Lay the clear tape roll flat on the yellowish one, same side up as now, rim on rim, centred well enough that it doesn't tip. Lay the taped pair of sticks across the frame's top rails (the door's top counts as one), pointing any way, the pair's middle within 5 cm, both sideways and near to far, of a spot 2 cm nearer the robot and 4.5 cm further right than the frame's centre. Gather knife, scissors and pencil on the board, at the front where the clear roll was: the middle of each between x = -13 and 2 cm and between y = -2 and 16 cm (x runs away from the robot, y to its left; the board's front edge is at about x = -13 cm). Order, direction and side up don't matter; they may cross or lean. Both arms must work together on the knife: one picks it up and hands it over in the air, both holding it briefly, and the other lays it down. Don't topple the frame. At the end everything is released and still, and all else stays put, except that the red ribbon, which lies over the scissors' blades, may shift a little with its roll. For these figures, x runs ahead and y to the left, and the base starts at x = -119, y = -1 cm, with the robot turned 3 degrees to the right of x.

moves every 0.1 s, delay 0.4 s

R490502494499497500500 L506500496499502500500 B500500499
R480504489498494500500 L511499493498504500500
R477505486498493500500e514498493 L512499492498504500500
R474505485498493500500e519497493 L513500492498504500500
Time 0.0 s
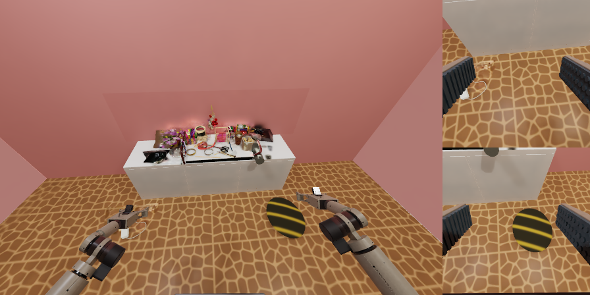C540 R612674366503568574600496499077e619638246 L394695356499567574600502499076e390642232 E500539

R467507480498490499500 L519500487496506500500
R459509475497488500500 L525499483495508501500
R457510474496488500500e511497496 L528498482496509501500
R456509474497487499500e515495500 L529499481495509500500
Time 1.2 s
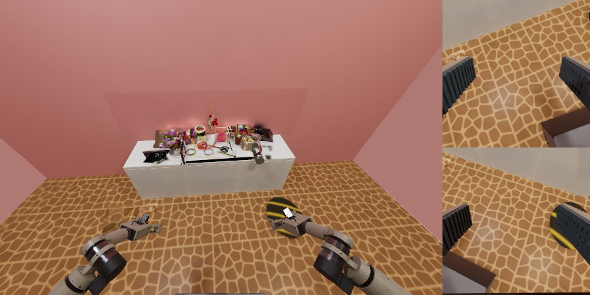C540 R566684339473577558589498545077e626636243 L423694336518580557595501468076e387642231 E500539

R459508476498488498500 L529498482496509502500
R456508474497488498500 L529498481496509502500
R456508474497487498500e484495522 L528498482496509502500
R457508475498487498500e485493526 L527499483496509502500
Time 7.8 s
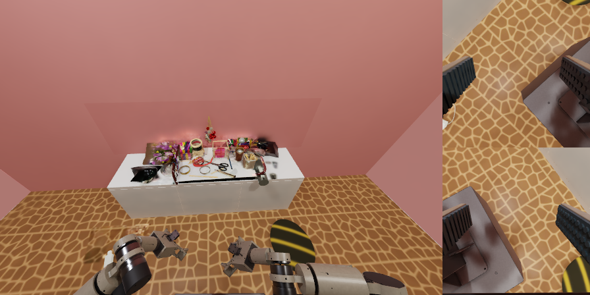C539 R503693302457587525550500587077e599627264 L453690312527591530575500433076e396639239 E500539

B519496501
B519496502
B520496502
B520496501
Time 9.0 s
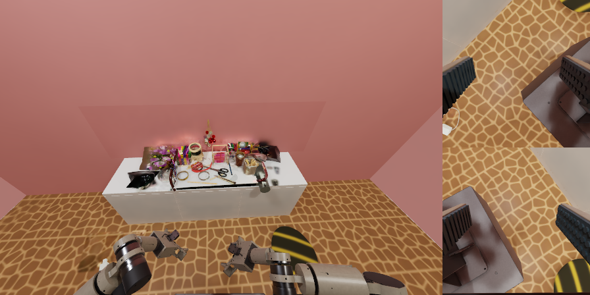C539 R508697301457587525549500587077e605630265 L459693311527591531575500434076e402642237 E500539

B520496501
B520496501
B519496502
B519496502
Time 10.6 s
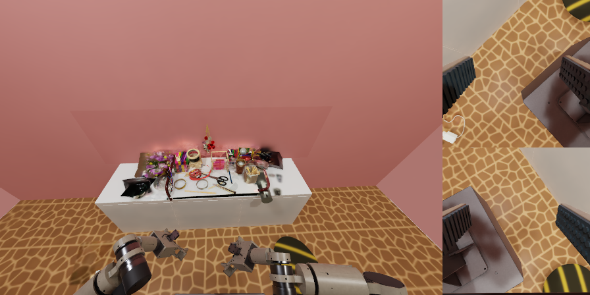C539 R507694303457587525550500587077e603627266 L457690313527591531575500434076e400639240 E500539

B519496501
B520497501
B520497501
B520496502
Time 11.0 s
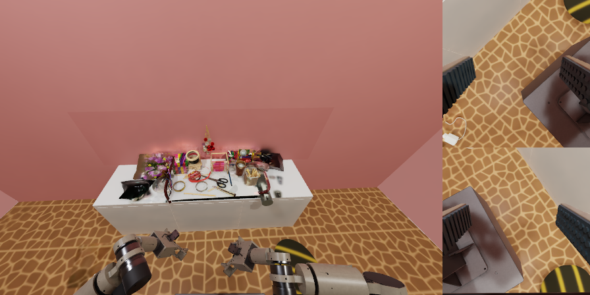C540 R508693301457587525550500587077e604626263 L458689311527591531575500434076e400638238 E500539

B520496502
B519496501
B519496501
B519496501
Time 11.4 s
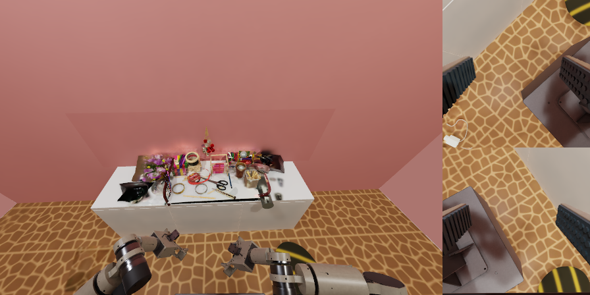C540 R505696303457587525549500587077e601629265 L455692312527591531575500434076e398641239 E500539

B519496502
B519496502
B519496501
B519496501
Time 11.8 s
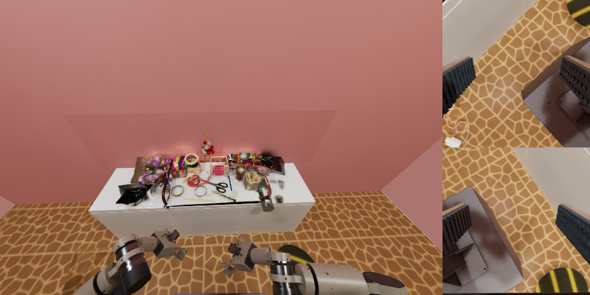C539 R509696301457587525549500587077e606630265 L460692311527591531575500434076e403641237 E500539

B520496501
B520496501
B520496502
B520496502
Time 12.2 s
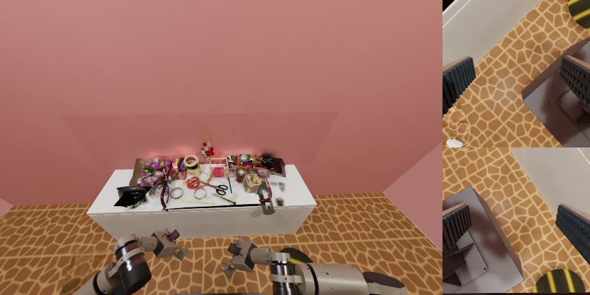C540 R509696303457587524549500587077e606629266 L460692312527591531576500435076e403641238 E500539

B519496501
B519496501
B519496501
B519496501
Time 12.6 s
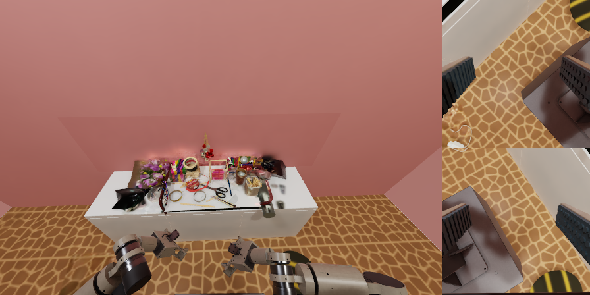C539 R505694305457587525550500587077e601627267 L455690314527591531575500434076e398639241 E500539

B519496501
B519496502
B520496502
B520496501
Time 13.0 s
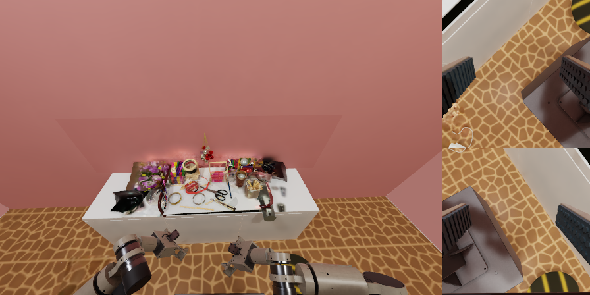C540 R505696302457587525550500586077e601629263 L455692312527591530574500433076e397641239 E500539

B520496501
B519496501
B519496502
B519496502
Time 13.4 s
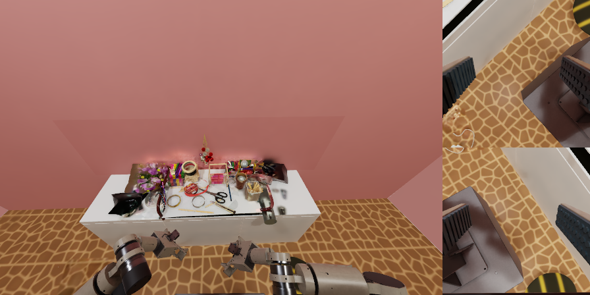C539 R507694305457587525550500587077e603628267 L457691315527591530575500433076e399640242 E500539

B519496501
B520496501
B520496501
B520496502
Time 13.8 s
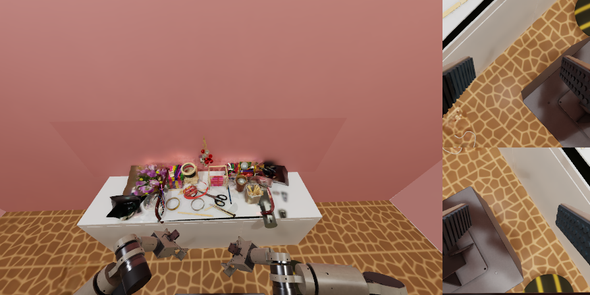C539 R507696306457587526551500586077e603630267 L457692316527591530574500433076e399642244 E500539

B519496502
B519496501
B519496501
B519496501
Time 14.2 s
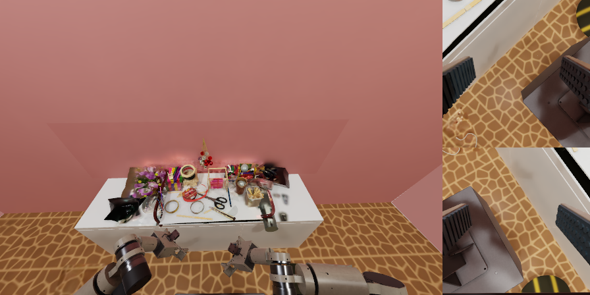C539 R507694306457587525549500587077e603627269 L457690315527591531575500434076e400639242 E500539

B520496502
B520496502
B520496501
B519496501
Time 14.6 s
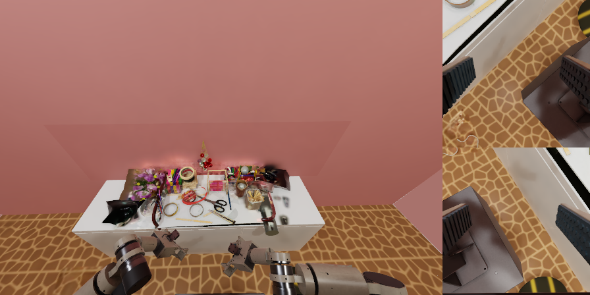C539 R504696306458587526552500585077e599630266 L455693317528591530573500432076e395642245 E500539

B519496501
B519496501
B519496502
B520496502
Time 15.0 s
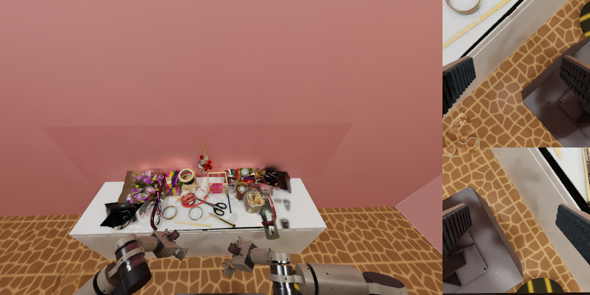C539 R506696306457587525549500587077e602629268 L456692315527591531575500434076e399641241 E500539

B520496501
B520496501
B519496501
B519496502
